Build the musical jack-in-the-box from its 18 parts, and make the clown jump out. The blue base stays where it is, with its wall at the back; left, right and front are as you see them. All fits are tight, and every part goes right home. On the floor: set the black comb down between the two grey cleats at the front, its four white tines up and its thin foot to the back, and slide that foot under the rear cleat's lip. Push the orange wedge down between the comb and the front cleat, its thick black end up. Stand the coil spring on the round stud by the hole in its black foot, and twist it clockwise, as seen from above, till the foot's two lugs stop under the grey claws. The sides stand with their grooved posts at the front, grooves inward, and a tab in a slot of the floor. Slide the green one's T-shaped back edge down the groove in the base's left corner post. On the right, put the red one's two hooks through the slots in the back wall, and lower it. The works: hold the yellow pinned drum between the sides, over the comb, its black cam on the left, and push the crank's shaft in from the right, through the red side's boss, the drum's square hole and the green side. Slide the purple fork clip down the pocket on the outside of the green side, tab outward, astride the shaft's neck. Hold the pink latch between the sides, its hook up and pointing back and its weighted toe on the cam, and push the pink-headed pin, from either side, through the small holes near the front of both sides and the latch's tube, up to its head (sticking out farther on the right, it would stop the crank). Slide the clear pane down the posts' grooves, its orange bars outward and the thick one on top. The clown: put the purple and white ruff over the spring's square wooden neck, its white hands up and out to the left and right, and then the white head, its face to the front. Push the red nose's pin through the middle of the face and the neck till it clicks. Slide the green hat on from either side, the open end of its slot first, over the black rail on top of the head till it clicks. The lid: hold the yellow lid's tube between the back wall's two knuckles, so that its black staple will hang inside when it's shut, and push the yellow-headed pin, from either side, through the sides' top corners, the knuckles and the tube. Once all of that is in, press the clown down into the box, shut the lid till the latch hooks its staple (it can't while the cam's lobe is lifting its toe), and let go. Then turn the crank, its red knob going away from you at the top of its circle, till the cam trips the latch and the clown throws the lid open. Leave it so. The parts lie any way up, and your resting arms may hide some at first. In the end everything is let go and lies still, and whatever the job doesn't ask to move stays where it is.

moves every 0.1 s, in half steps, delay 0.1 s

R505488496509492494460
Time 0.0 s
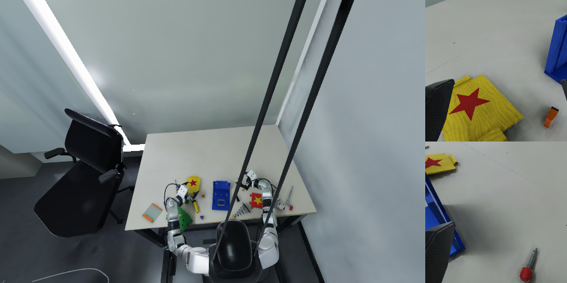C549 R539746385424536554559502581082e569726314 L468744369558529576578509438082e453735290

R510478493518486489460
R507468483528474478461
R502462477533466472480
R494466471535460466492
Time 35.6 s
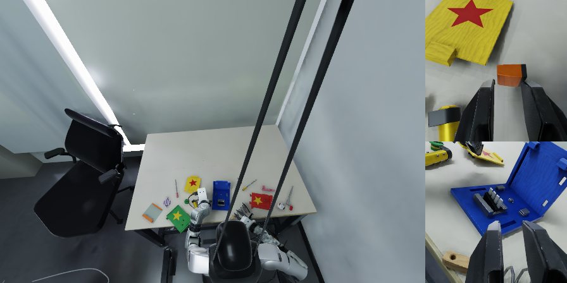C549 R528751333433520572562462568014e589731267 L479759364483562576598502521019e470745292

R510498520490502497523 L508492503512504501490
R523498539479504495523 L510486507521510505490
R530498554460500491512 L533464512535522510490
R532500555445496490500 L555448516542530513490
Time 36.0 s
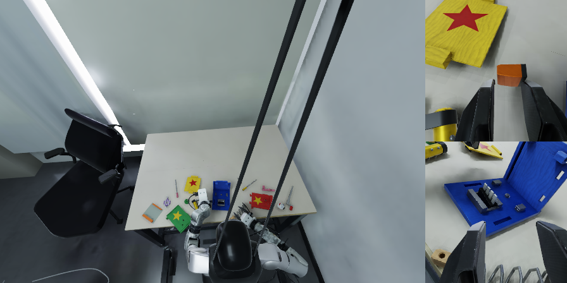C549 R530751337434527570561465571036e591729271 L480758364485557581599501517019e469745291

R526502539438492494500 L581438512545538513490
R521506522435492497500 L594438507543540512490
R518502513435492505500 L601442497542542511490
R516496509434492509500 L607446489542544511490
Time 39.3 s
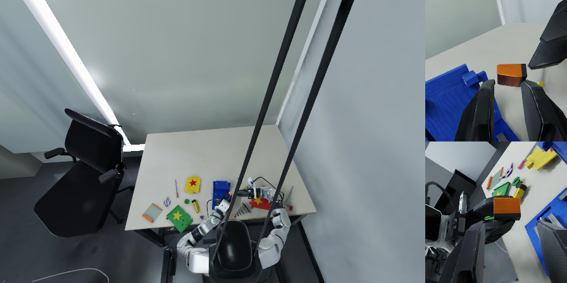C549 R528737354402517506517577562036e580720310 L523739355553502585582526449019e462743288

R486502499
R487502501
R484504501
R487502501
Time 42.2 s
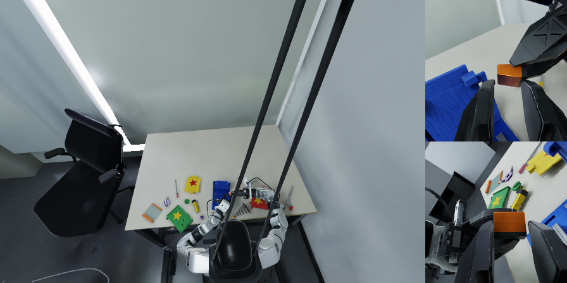C549 R522737354402516507517576563023e578723310 L523739355553501585582526448019e462743288

L500500500500500500509
L495500489500500500505
L491500481
L487498473
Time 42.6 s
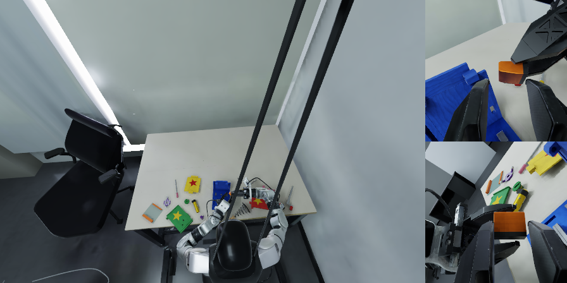C549 R523737354402516507517576563023e578723310 L522739355552502585582525449028e461743287

L487496473
L488494476
L492494484
L492494487
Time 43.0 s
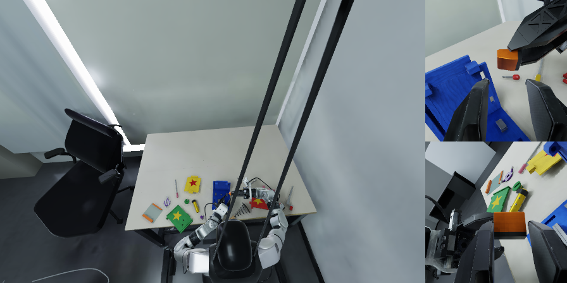C549 R523737354402516507517576563023e578723310 L520740350552502585582525449028e458743284

L493496485
L492496484
L492496484
L493496485
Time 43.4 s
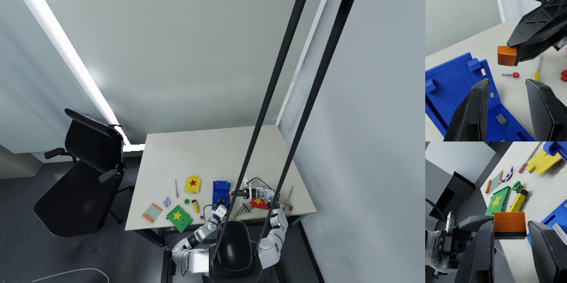C549 R523737354402516507517576563023e578723310 L518740348552502585582525449028e457742282

L497496490
L499496494
L500496497
hold
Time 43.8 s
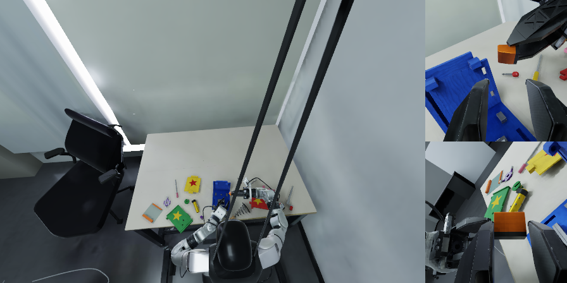C549 R523737354402516507517576563023e578723310 L518739347552502585582525449028e456742281

hold
hold
hold
R495504496506492492490 L490514500492508501500
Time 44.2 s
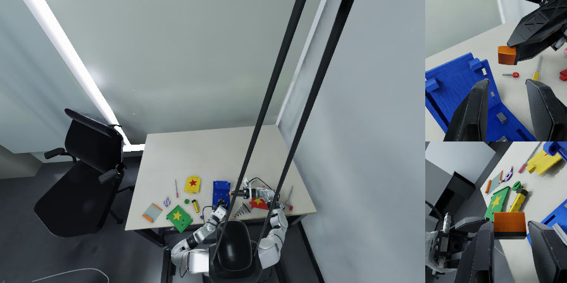C549 R523737354402516507517576563023e578722311 L517739347552502585582526449028e455742281

R490510493512484484490 L479528502485514504500
R483520485523472472490 L454546499472526502500
R481530479527466463490 L438550494464534499500
R479538475531460458490 L421542487464538491500
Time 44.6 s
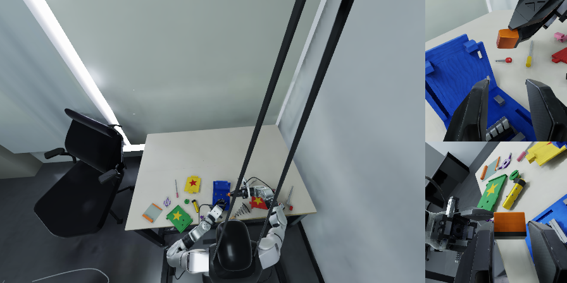C549 R520739353404527499518568571023e576720313 L512745346561513578575522437028e451738279

R480538473530458455490 L413532481468540486500
R482540474532458456490 L404522475477540484500
R484544474530458455490 L398514473486536482500
R486542478531458458490 L411502473493528485500
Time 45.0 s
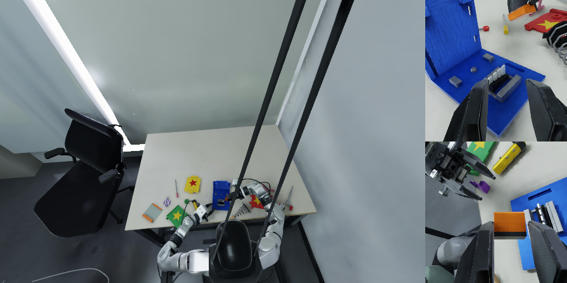C549 R516746349416552483514549586023e573716317 L498752341580522556557504418028e444730275

R490538480533458457490 L426494473499518492500
R492536484534458460490 L455490484501508496500
R492532487535456461490 L475492497
R496528492537456463490 L488492506
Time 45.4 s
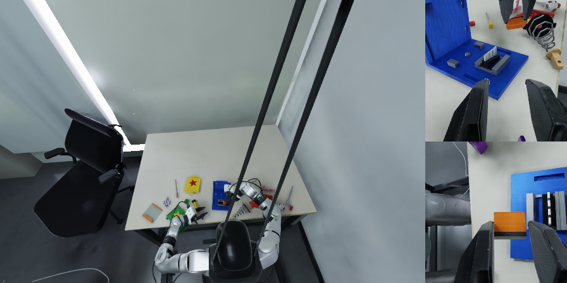C549 R514752345437574476499530595023e568713320 L488752336587519546546500411028e442728273

R496526495539458464490 L490496507
R497522498540458465490 L490496507
R496518502540456465490 L490496507
R497514508541456468490 L494494505
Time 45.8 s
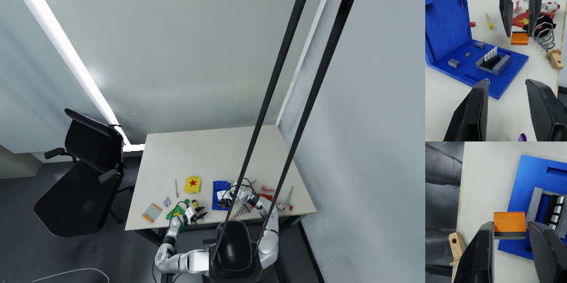C549 R513756343460590481477511597023e564710322 L487752336587518546547500412028e442728273

R497514510542456469490 L495496504
R498510513542456469490
R497506515544456470490
R495504516543456472490
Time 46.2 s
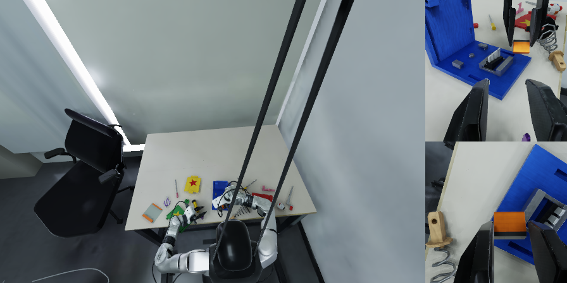C549 R512758343482598495452496587023e559706324 L486752337587518547548500412028e442728273

R497502518543456472490
R496500519543454472490
R496498522543454472490
R495498524543454472490
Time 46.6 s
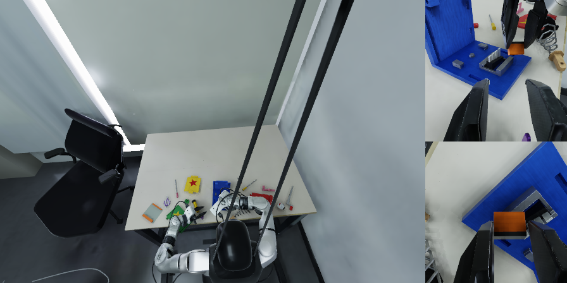C549 R511759345497599515428487568023e554703324 L486752337587518547548500412028e442728273

R495498524543454472490
R495496524542454473490
R496498522542452473490
R493498520540452472490
